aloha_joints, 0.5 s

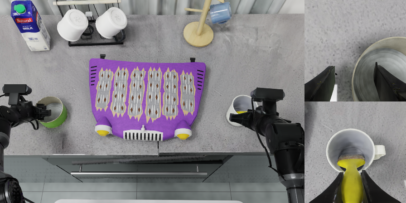R joints -3 68 -61 -5 50 9, 308 -309 159, 59 -5 -81, -9 -100 0, 18. L joints 20 91 -58 -26 33 38, 368 402 46, 53 0 -85, 0 -100 0, 46. Camera 1 -7 871, 44 0 -90, 1 -100 0
[0.345, 1.586, -1.013, -0.455, 0.579, 0.656, 0.46, -0.044, 1.181, -1.061, -0.084, 0.875, 0.162, 0.18]

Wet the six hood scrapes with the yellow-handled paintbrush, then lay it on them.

[0.341, 1.587, -1.011, -0.476, 0.570, 0.679, 0.00, -0.044, 1.181, -1.061, -0.084, 0.875, 0.162, 0.00]
